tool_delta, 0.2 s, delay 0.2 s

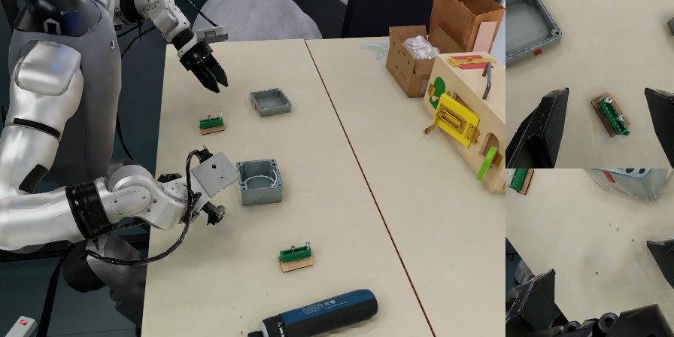R -87 537 563, 18 62 76, 81 35 -47, 80. L -67 492 855, 62 68 -38, -24 -29 -92, 57. Camera 580, 0 65 76, 100 -1 0

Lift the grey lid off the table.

L526441510536499486499
